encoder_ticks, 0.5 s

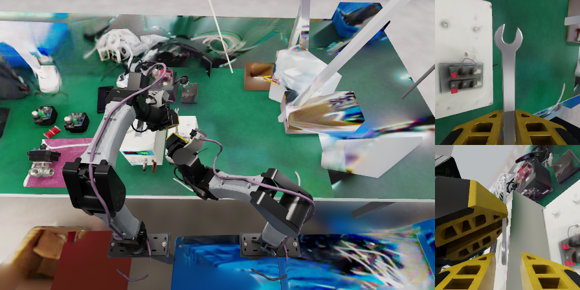R joints 58 94 47 35 34 62, 324 104 206, 91 38 -17, 9 -58 -81, 20. L joints -5 98 92 -64 32 -17, 372 110 221, 26 -56 -79, 3 -81 58, 9. Camera -110 -26 895, 51 -2 -86, 0 -100 2
2703,3115,2587,2441,2440,2750,20,1990,3159,3098,1325,2413,1849,9

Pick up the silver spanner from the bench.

2689,3118,2608,2427,2424,2737,19,1990,3159,3098,1325,2413,1849,0
